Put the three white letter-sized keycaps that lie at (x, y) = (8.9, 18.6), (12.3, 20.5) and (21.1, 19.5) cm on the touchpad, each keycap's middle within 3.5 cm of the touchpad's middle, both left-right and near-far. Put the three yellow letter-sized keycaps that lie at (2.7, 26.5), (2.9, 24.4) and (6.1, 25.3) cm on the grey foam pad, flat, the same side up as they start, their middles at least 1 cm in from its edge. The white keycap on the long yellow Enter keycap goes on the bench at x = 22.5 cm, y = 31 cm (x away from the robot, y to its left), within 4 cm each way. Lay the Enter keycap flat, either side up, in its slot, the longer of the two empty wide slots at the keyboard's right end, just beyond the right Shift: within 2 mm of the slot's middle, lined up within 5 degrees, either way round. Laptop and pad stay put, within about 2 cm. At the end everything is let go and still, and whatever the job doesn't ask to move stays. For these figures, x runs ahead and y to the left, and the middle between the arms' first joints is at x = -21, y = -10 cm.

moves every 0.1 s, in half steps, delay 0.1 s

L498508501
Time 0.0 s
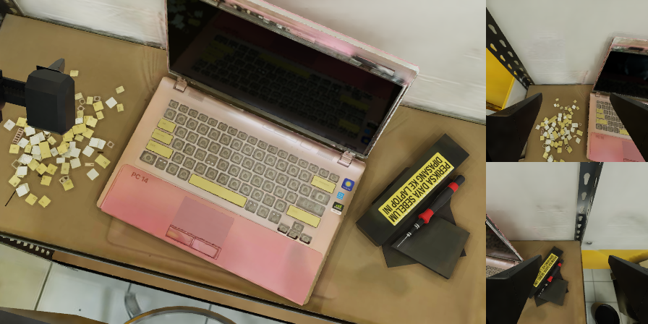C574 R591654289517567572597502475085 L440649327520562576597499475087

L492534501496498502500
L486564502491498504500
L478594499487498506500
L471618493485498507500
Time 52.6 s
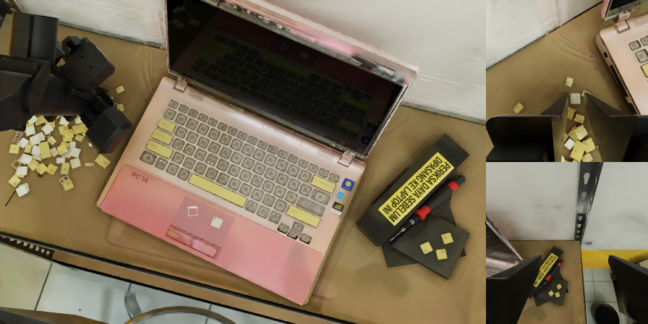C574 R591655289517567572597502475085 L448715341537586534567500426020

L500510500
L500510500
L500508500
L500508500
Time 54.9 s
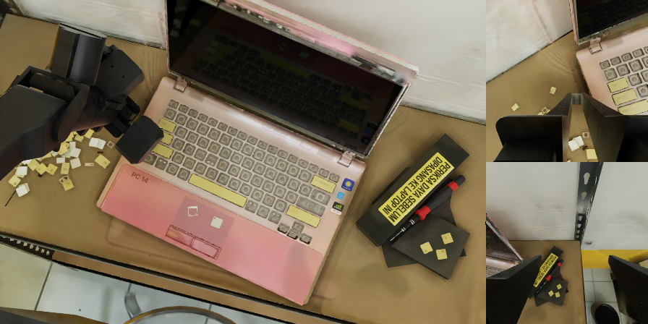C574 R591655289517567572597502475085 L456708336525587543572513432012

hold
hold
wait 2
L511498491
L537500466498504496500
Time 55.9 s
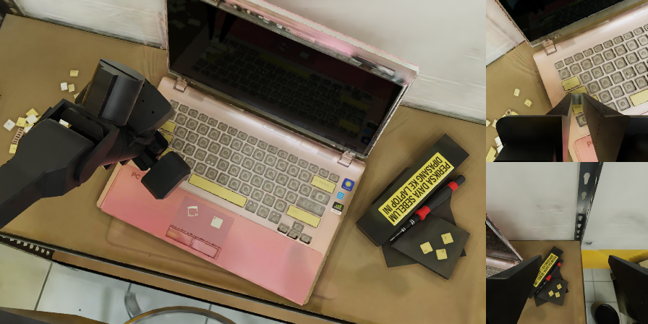C574 R591655289517567572597502475085 L471708320532587539567509426012

L570514359494516492500
L552516371495514494500
L531512398495510494500
L513508437497506497500
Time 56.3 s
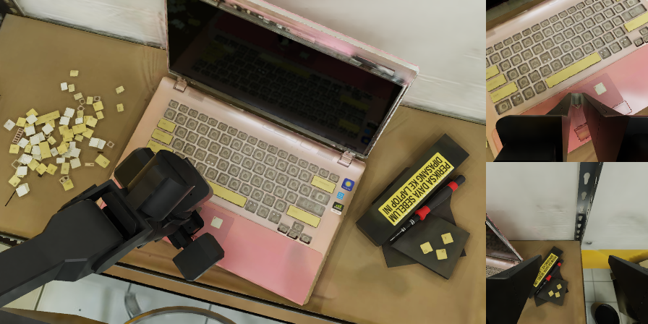C574 R591655289517567572597502475085 L485711291540586531559502419012

L505504476
L502500495
hold
hold
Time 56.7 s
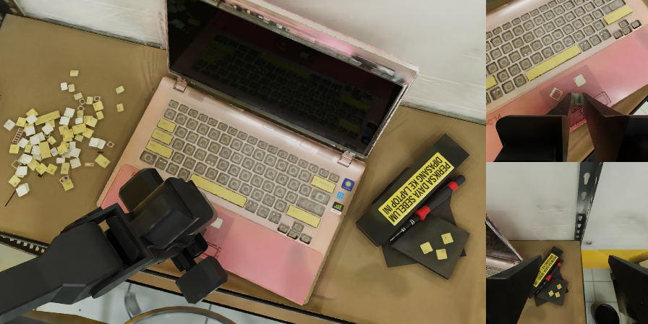C574 R591655289517567572597502475085 L486711288541586531558502418012

hold
L498508501
L498516501
L500518500
L500514500
L500506500500500500509
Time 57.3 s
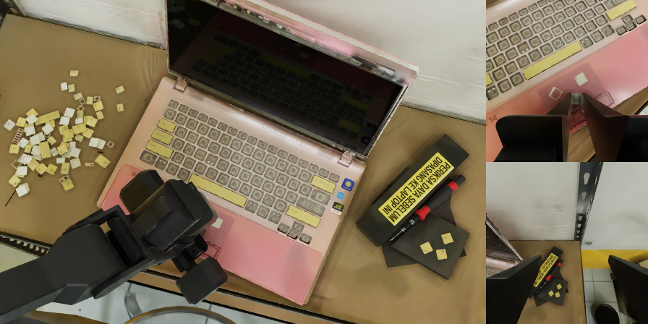C574 R591655289517567572597502475085 L486713288541586531558502418012

L498502501500500500509
hold
hold
L499486498
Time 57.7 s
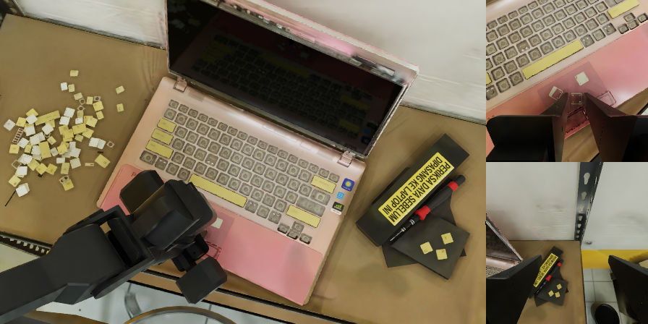C574 R591655289517567572597502475085 L485714289541586531558502419020

L499470498
L482436513497482499500
L463410525497466497500
L474438520498474496500
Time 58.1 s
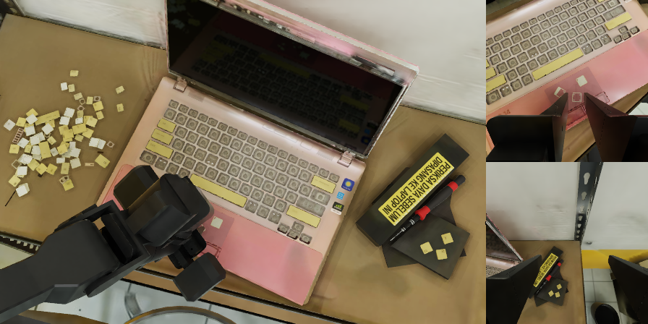C574 R591655289517567572597502475085 L482702291537586534567500425020

L493480508499492498500
hold
hold
hold
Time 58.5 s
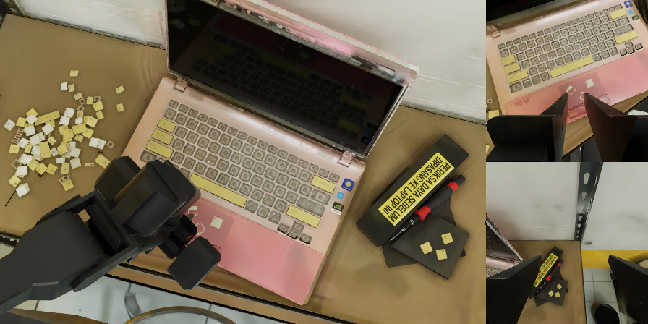C574 R591655289517567572597502475085 L481700292537586535569500428020

hold
L494500511500494500500
L476506539496474502500
L449514576493448503500
L418520605489424505500
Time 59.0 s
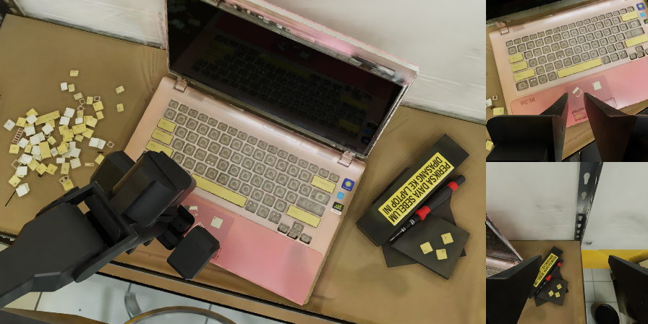C574 R591655289517567572597502475085 L478701297532587538577499436020

L387526619489408505500
L358532623491396504500
L338536612493392503500
L329536592495394502500
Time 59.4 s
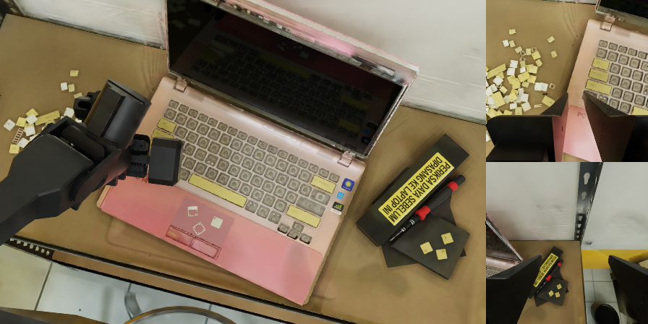C574 R591655289517567572597502475085 L450707322496591542600501506020

L332534569495402504500
L350530546497416503500
L383524526499436503500
L424516512501460502500
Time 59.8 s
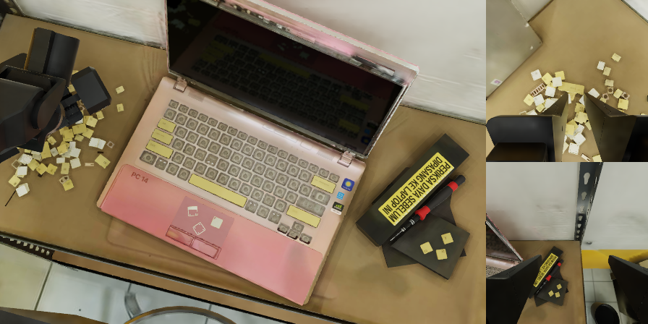C574 R591655289517567572597502475085 L420714332471591530579505562020

L471506504501484502500
L494502501
hold
hold
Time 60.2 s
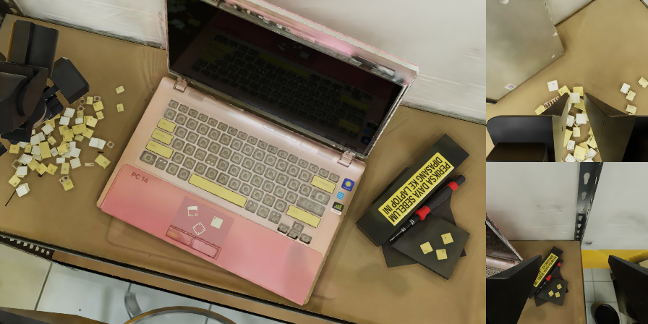C574 R591655289517567572597502475085 L417714333468591528574505567020

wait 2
L500502500
L500506500
L498510501
L498510501
L497508499
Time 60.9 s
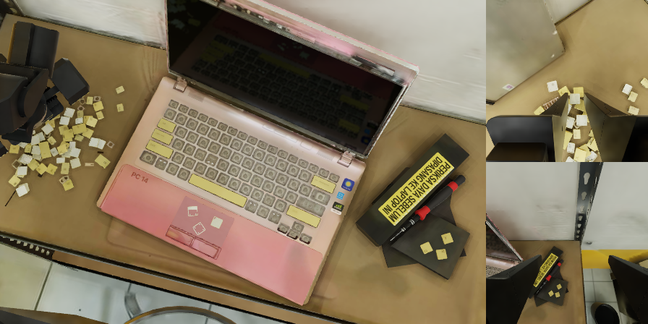C574 R591655289517567572597502475085 L416716333468590528574505567020

L499508498
L499510498
L500508500
L500504500
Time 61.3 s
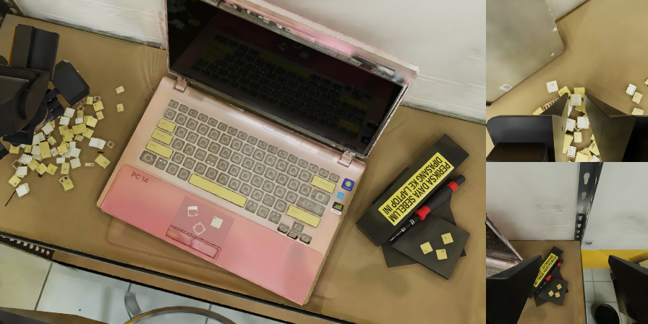C574 R591655289517567572597502475085 L416717333468590528574505567020

L500504500
L500502500
L499504498
L502506499
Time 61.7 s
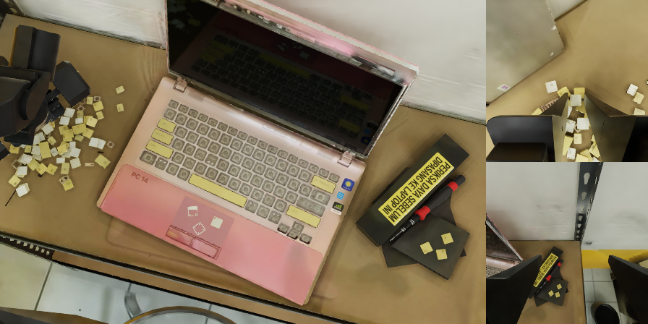C574 R591655289517567572597502475085 L416718333468590528574505567020

L500500500
L500500500
hold
hold
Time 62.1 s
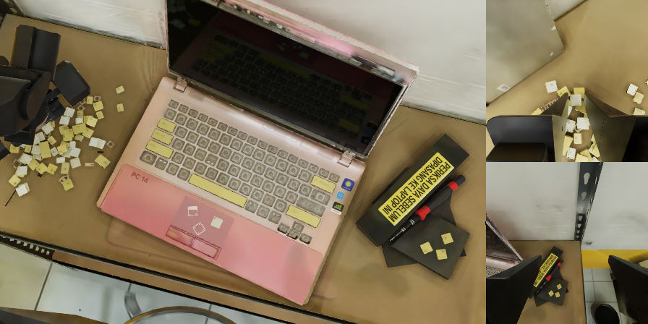C574 R591655289517567572597502475085 L416718333468590528574505567020

hold
L499500498500500500490
L501500497500500500490
hold
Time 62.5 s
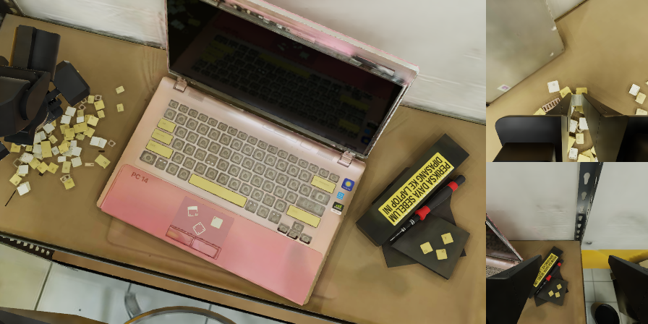C574 R591655289517567572597502475085 L416718333468590529574505567011

hold
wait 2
L500484500
L500470500
L504454533504512500500
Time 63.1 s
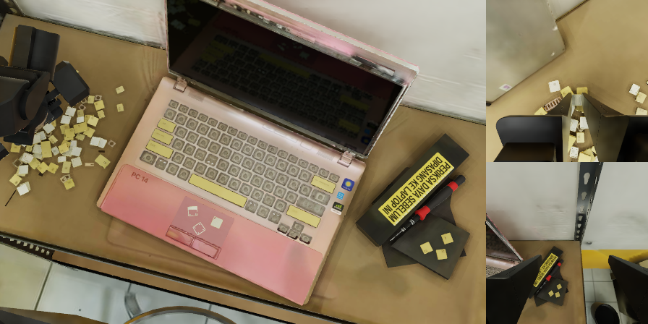C574 R591655289517567572597502475085 L416715332468591527574506567011

L508448562508522499500
L508464547508516499500
L503486516
hold
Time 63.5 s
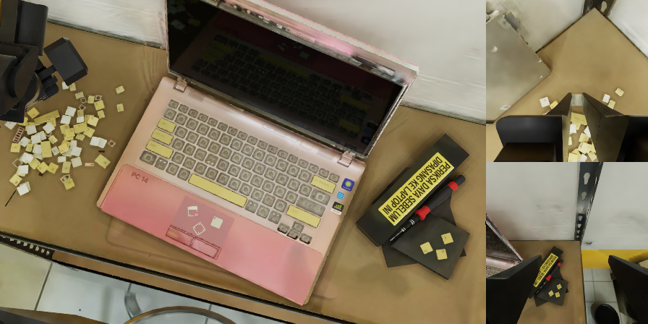C574 R591655289517567572597502475085 L417709340472590534580503559011

hold
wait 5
L508510518499506498500
L518534551499516494500
L522540558501520493500
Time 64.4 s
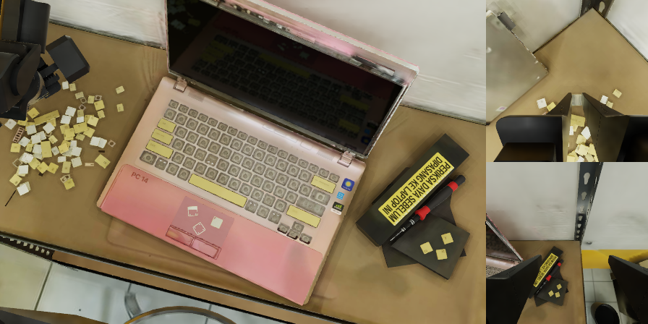C574 R591655289517567572597502475085 L418711343473590535582502558011

L512522532500512496500
L501506508
hold
hold
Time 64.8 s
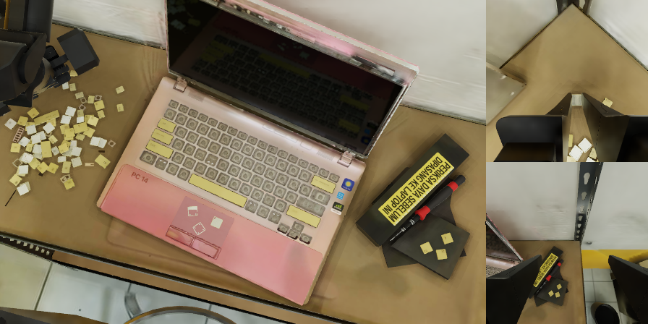C574 R591655289517567572597502475085 L420715349479591536586500551011

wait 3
L500508500
L500516500
L500518500
L499514498
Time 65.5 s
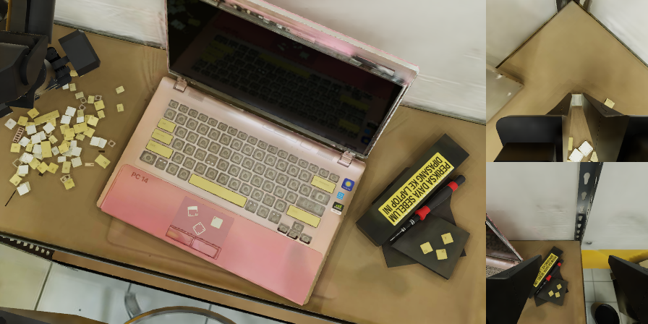C574 R591655289517567572597502475085 L420717349479591536586500551011

L499506498500500500509
L502502499500500500509
L500502500500500500505
hold
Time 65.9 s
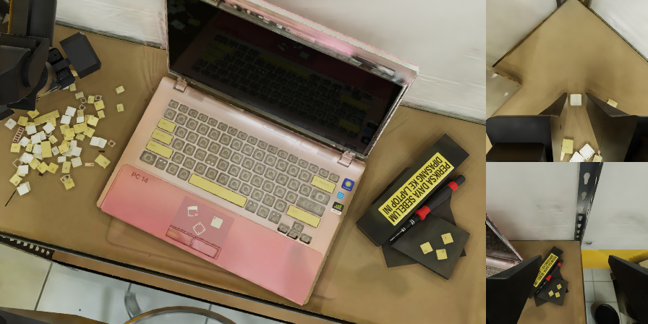C574 R591655289517567572597502475085 L420718349479591537586499552021

hold
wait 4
L500484500
L500470500
L504450465493510494527
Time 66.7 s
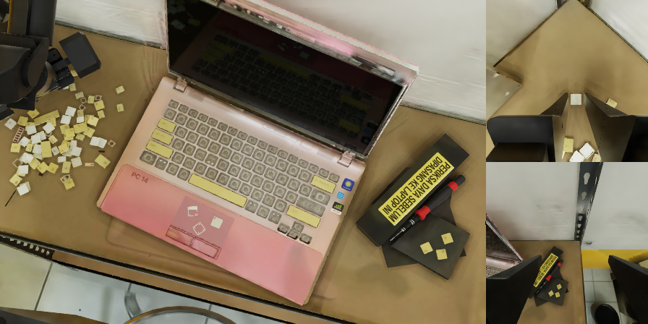C574 R591655289517567572597502475085 L420717349479591536586500552020

L505440428489520490527
L502460446491514491513
L502488484498504496500
hold
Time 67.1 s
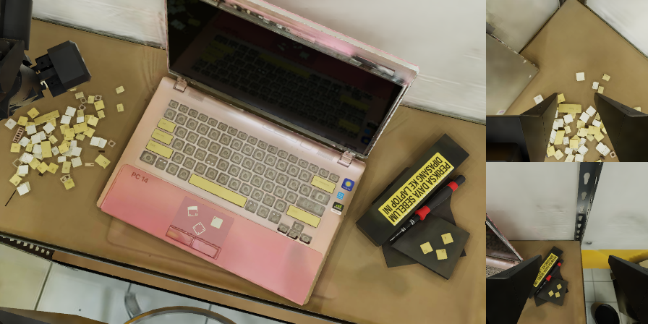C574 R591655289517567572597502475085 L421707340486593533590497544046

hold
hold
hold
L504514485493504499500
L510538458480508496500
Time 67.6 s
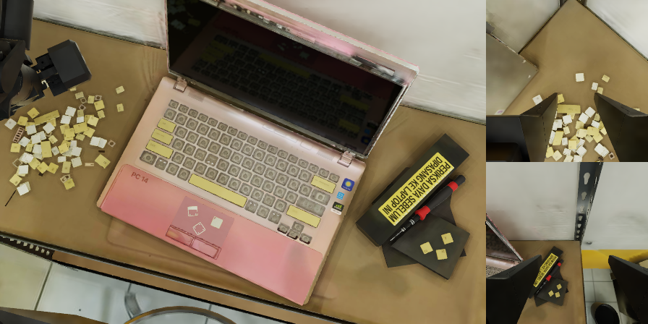C574 R591655289517567572597502475085 L421708340486593533590497545046

L513544450476510495500
L509526472486506498500
L503508492
hold
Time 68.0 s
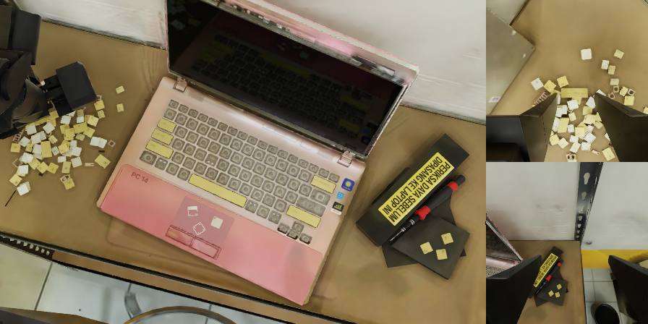C574 R591655289517567572597502475085 L423713333490597523591500541046

hold
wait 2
L500504500
L500508500
L498508501
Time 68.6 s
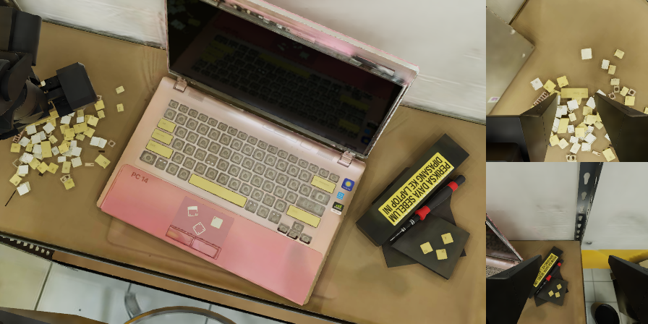C574 R591655289517567572597502475085 L423714333490597523591500541046

L499510503
L498508501
L500508500
L500508500
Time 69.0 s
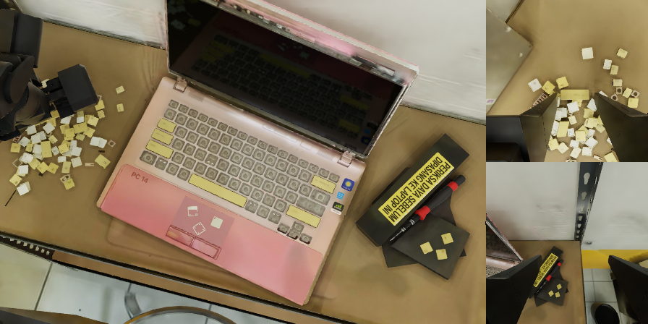C574 R591655289517567572597502475085 L423716333490597523591500541046

L501508502
L500508500
L500506500
L500504500
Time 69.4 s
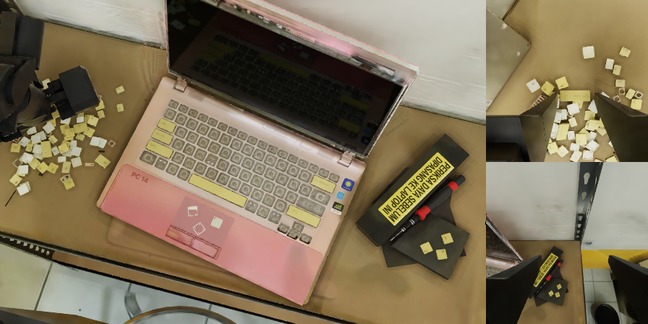C574 R591655289517567572597502475085 L423717333490597523591500541046

L499504498
L500504500
L499504498
L500500500
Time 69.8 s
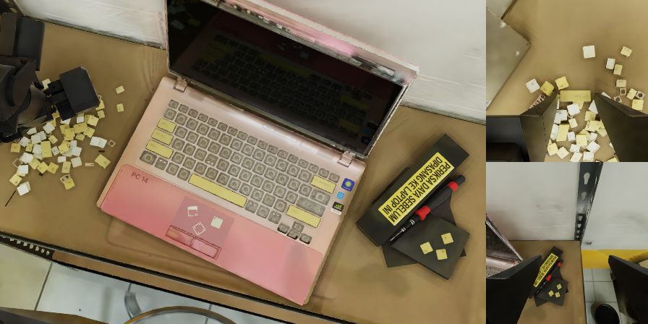C574 R591655289517567572597502475085 L423717333490597524591500541046

L500500500
hold
hold
hold
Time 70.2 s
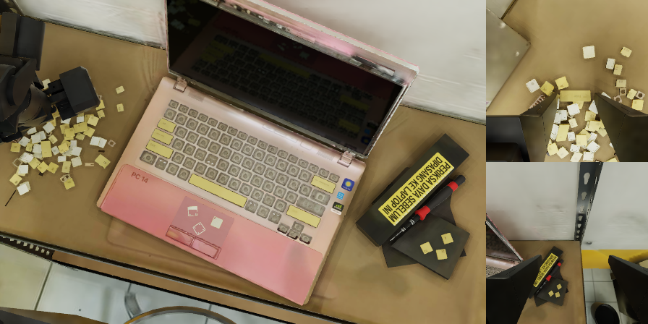C574 R591655289517567572597502475085 L423717333490597523591500541046

L500484500500500500474
L500470500500500500474
L515462504503512501489
L527462507504522505509
